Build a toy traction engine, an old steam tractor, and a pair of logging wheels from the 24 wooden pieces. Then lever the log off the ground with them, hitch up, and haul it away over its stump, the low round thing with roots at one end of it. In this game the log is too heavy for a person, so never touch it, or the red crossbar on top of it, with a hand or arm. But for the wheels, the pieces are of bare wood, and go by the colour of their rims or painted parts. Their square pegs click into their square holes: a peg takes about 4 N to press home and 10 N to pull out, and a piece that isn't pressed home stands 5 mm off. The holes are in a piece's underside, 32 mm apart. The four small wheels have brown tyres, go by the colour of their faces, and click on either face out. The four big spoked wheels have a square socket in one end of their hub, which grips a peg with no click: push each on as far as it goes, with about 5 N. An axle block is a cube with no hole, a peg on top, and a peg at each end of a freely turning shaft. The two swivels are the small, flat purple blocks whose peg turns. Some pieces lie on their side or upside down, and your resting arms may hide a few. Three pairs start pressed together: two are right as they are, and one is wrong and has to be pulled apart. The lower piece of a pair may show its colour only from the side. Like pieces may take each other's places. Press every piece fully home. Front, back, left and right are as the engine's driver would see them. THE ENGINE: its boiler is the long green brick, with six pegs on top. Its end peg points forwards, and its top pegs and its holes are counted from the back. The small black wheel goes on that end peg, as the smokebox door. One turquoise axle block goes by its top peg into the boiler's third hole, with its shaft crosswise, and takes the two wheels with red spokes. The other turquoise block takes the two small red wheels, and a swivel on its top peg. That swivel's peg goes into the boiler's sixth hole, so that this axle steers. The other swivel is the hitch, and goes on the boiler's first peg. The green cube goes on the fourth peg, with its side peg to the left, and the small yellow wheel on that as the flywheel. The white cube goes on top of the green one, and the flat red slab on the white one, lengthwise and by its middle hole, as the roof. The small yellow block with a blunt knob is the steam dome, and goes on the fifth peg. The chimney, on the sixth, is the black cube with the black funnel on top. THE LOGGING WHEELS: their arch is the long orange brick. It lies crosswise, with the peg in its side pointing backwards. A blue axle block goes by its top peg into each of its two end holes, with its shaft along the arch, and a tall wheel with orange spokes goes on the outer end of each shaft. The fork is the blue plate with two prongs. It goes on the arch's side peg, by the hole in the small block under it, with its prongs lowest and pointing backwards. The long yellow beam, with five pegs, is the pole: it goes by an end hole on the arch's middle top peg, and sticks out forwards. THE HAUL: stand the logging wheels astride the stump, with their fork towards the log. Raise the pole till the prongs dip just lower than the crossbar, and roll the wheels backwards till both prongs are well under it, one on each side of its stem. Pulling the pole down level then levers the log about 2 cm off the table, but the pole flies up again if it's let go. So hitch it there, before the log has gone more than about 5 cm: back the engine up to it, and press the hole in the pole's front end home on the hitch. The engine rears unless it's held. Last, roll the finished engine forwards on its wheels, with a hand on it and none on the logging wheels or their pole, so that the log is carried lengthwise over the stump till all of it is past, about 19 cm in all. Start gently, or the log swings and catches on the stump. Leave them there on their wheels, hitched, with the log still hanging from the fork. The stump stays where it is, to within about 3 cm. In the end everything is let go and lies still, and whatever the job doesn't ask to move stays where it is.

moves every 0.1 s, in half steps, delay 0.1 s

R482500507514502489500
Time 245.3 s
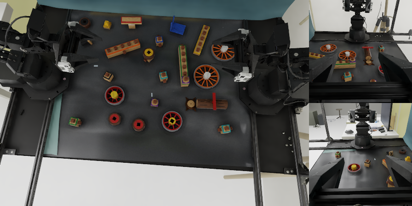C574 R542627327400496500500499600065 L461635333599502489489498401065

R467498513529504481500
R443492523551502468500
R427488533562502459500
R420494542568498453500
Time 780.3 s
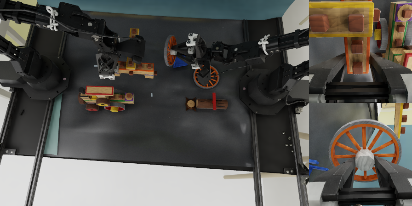C574 R516663347406531518471405512027 L461664333502600496492496400031

R489502386516466553490
R503532428507480534490
R508544462503490520490
R505528488500496510490
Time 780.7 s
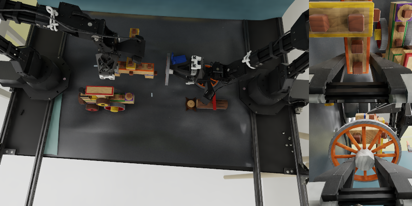C574 R515668333401509505491400502027 L461664333501600496492496400031

R504508494
R502498494
R502494496
R500494496
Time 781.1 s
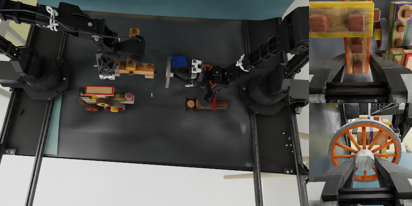C574 R515670333400507505493400501027 L461664333501600496492496400031

R500492496
R500496496
R500496496
R500496496
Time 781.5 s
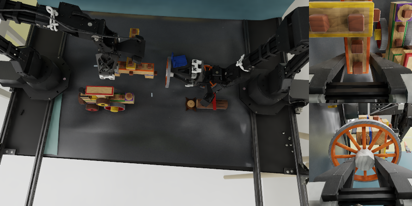C574 R515669333400506505494400501027 L461664333501600496492496400031

hold
hold
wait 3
R484500499498500500490
R468504495496498500490
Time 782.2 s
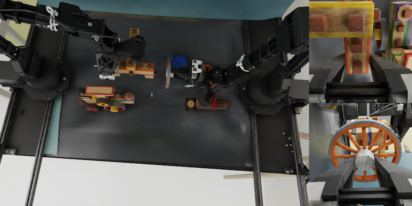C574 R515669332400507504494400502027 L461664333501600496492496400031

R462502498
R464504500
R470504501
R474504503
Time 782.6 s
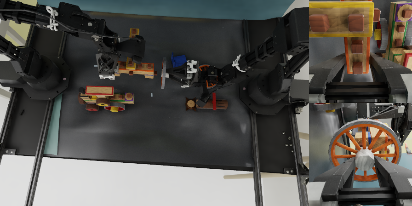C574 R510669332400506503494400503027 L461664333501600496492496400031

R482504503
R488504503
R492504502
R492502502
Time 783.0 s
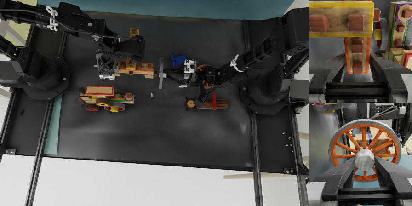C574 R508669332400506503494400503027 L461664333501600496492496400031

R492502502
R492502502
R494504502
hold
hold
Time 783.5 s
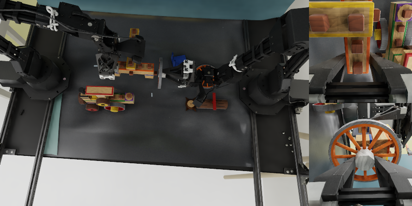C574 R507669332400506503494400503027 L461664333501600496492496400031

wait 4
R498500500
R496500500
R496500498
R496500500
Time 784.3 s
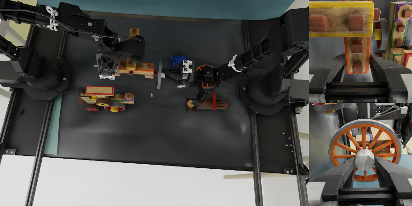C574 R507669332400506503494400503027 L461664333501600496492496400031

R496502500
R496500500
R496500500
R494500498
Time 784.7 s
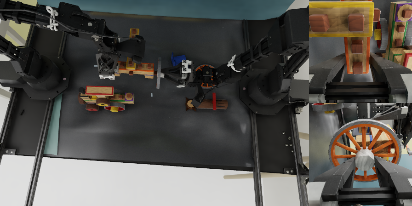C574 R506669332400506503494400503027 L461664333501600496492496400031

R494500498
R492500498
R492498502
R494500500
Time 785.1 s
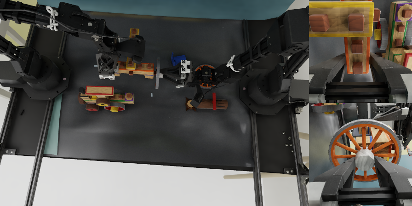C574 R505669332400506503494400503027 L461664333501600496492496400031

hold
hold
hold
R494502500
R490506502
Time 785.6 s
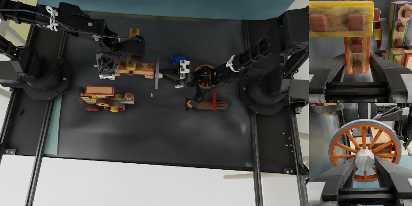C574 R505670332400506503494400503027 L461664333501600496492496400031

R486502501
R484500503
R482496501
R482496501
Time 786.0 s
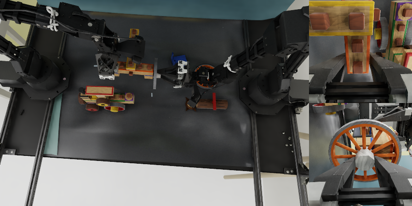C574 R503671332400507503493400503027 L460664333500600496492496400031

R482494501 L504498500
R478492503 L508496500
R482486503 L510496500
R484480501 L512494499500500494490
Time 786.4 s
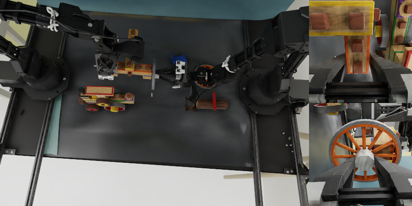C574 R501672332400509503491400503028 L459664334498600496492496400031

R486480503 L514494499500500494490
R488478503500500506490 L514494499500500492490
R496478502502500506490 L514494499500500492490
R504476500502500508490 L514494499500500494490
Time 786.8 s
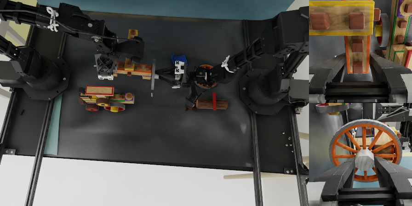C574 R501672332400509503491400503028 L459665334498600496492496400031

R512476499500500508490 L514494499500500492490
R520478501502500506490 L514494499500500492490
R516478499 L512494499
R510482500 L506494500
R506486502 L502494500
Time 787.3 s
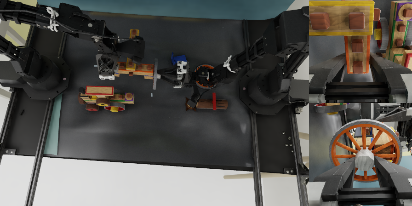C574 R503671332400508503492400503028 L461665333501600496492496400031

R504486500 L502494500
R504486502 L500496500
R504486500
R502490502
R502492502
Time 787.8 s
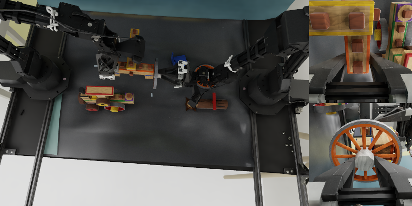C574 R503670332400507503493400503028 L461664333502600496492496400031

R500494502
R500496502
R500496502
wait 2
R500498500500500500514
R500498500500500502514
R500498500498500502512
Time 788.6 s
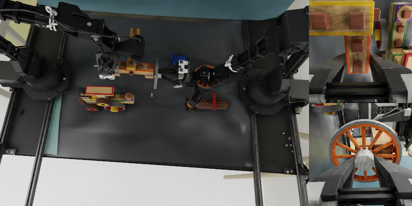C574 R503668332400505503495400502039 L461664333502600496492496400031

R500508500
R500508500
R500510500
R500508500
R500508500
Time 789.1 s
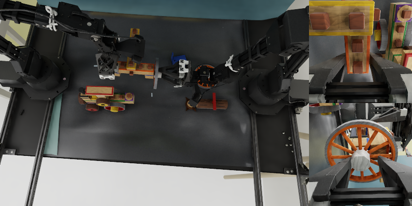C574 R503668332400505503495400503040 L461664333503600496492496400031

R500510500
R526508499
R554506498
R566506503482502493500
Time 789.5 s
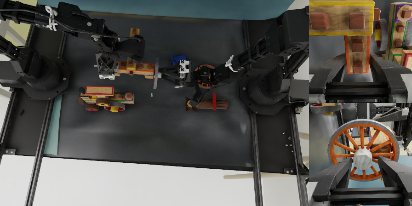C574 R507670331400507503494400503040 L461664333502600496492496400031

R567502511463506488500
R541506520441512481525
R519514525427516477525
R507516528421520475514
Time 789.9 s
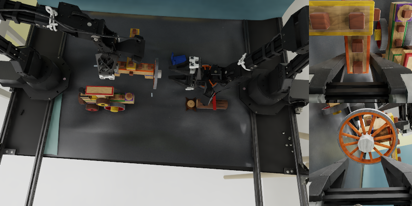C574 R515672333402517503485408537064 L461664333502600496492496400031

R505514530421524475500
R505508530423528477500
R507504528425530479500
R511500526427536481500
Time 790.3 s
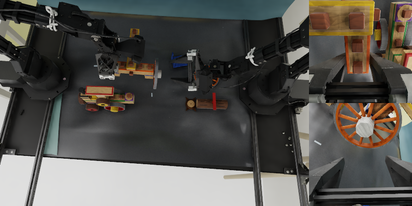C574 R517676337406535506483442580065 L461664333502600496492496400031

R515498525427538481500
R519492521427542483500
R523490523429544483500
R527488519433546483500
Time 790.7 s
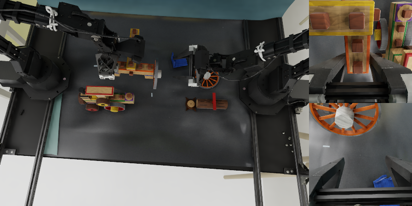C574 R521676340414550509503488599065 L461664333502600496492496400031

R529488517435548483500
R527488515435552485500
R523486515437554487500
R517486517439558487500
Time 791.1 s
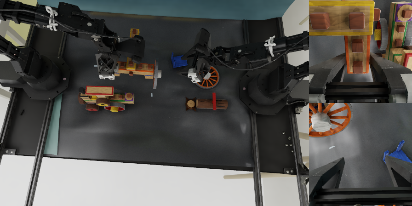C574 R527676342423563511535527589065 L461664333502600496492496400031

R511486518441560485500
R505488520447560484500
R499490522449560484500
R491492522451562484500
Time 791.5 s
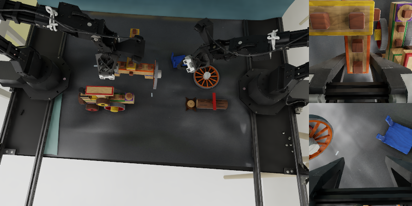C574 R528675344435575513569551552065 L461664333502600496492496400031

R485496525453566482500
R485498525455568480500
R485498525459568480500
R487496527463570480500
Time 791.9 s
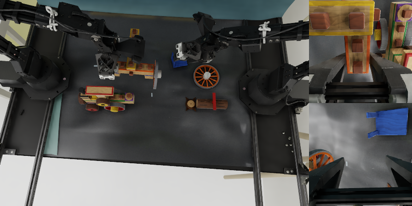C574 R526675348450586514586550499065 L461664333502600496492496400031

R489496527465570480500
R491494528467572479500
R493492526469574479500
R497492524473576477500
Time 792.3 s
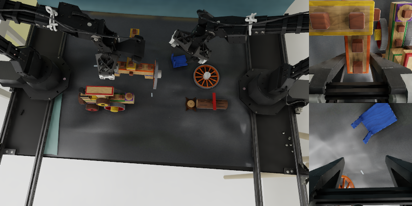C574 R525675353469594513578533448065 L461664333502600496492496400031

R497488524477576477500
R501490524481576475500
R501488526483578475500
R503510526487570477500
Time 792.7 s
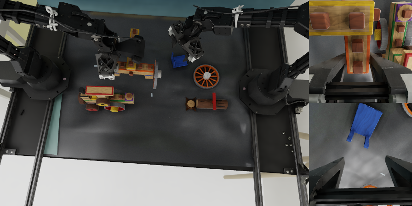C574 R526675357489599510544514411065 L461664333502600496492496400031

R503530522489562478500
R503546514493536486500
R502552508498514494500
R502534504
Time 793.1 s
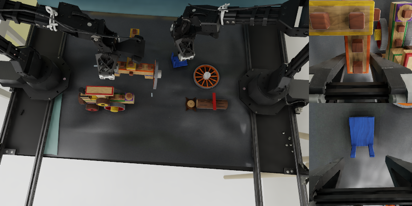C574 R526682360500600506519506402065 L461664333502600496492496400031

R504518502
R506504502
R506500502
R508502500
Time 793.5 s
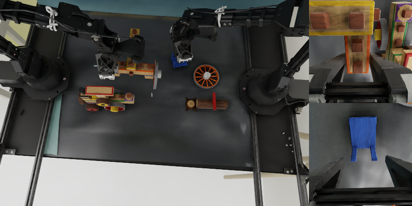C574 R526684360500600506518506402065 L461664333502600496492496400031

R506500502
R506500502
R504500500
hold
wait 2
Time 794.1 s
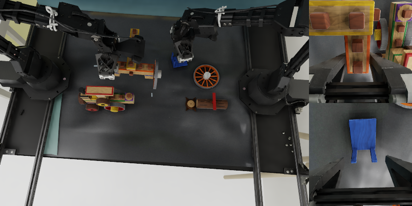C574 R527684360500600506519506402065 L461664333502600496492496400031

hold
R504524500
R510548504498500496500
R508560504
R506560504
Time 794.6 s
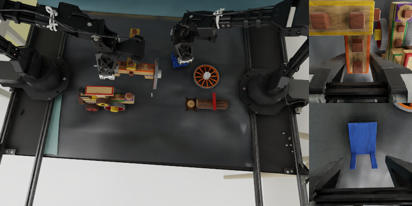C574 R528691360502600506519505402065 L461664333502600496492496400031

R502556502
R502554500
R502542500
R502532502
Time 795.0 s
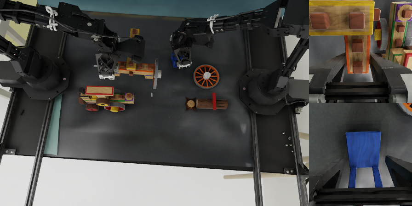C574 R528700360502600506519505402065 L461664333502600496492496400031

R500518502
R500510502
R502506500
hold
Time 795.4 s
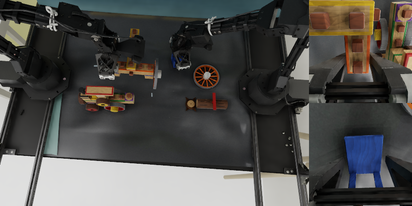C574 R528702360502600506519505402065 L461664333502600496492496400031

R500502502500502502460
R502502500500502500460
R502500500500500500460
R500500500500500500460
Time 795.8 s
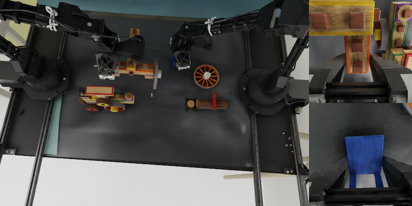C574 R528702360502600506519505402049 L461664333502600496492496400031

R500500500500502500460
R500500500500500500460
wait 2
R496496502500502502490
R494494504
R494466502 L514498495500482500490
R496438502 L528500491500466502490
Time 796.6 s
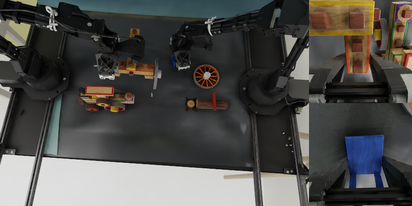C574 R528702360503600505519504402049 L461664333502600496495496400031

R506392498 L549498482500444500490
R518362493504500508490 L561498475500430500490
R535354486504500508490 L567500471500422498490
R549360480502500506490 L567502471500420498490
